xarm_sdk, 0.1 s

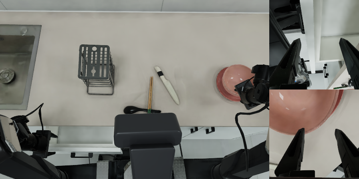R 281 -412 97, 29 -10 -95, -88 -42 -22, 41. L 118 351 18, 3 -27 -96, 100 -7 5, 56. Camera 28 32 939, 33 -2 -94, -3 -100 1
right.set_servo_cartesian([280.6, -411.8, 97.0, -167.0, -12.2, -67.3])
right.set_gripper_position(329)
left.set_servo_cartesian([117.8, 351.0, 18.3, 176.9, 15.2, 85.3])
left.set_gripper_position(446)

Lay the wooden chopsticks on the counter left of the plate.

right.set_servo_cartesian([277.7, -344.2, 99.9, -168.0, -14.2, -56.6])
right.set_gripper_position(339)
left.set_servo_cartesian([92.1, 417.2, 11.3, 166.0, 32.2, 88.0])
